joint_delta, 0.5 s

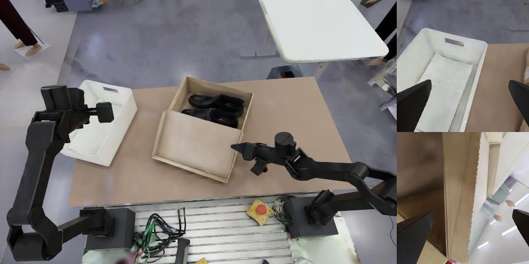R joints 37 80 20 38 -22 -133, 253 -126 112, 47 81 -35, -34 53 78, 86. L joints -1 69 73 -44 0 -1, 348 384 287, 77 -2 -64, -2 -100 1, 86. Camera -116 34 902, 49 -1 -87, -6 -100 -2

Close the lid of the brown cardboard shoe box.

R514555555501490569494 L500500500500500500501
